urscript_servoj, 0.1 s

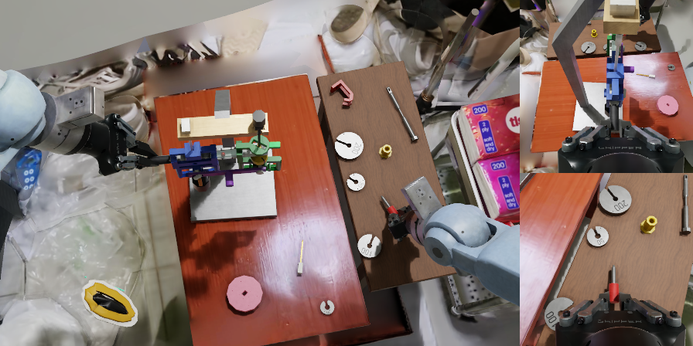R joints -26 27 -50 97 75 -30 22, 400 -298 25, 35 8 -93, 40 -91 7, 14. L joints -20 -37 60 -90 -33 24 61, 481 128 285, -2 -51 -86, -100 3 1, 13. Camera 108 6 1352, 30 -4 -95, -13 -99 0
servoj([-0.4530, 0.4661, -0.8717, 1.6970, 1.3101, -0.5207, 0.3828]) # right
rq_move(222) # right
servoj([-0.3413, -0.6382, 1.0462, -1.5641, -0.5747, 0.4150, 1.0698]) # left
rq_move(223) # left

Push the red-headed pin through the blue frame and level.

servoj([-0.4430, 0.4190, -0.8365, 1.8124, 1.3925, -0.5435, 0.4572]) # right
rq_move(255) # right
rq_move(255) # left
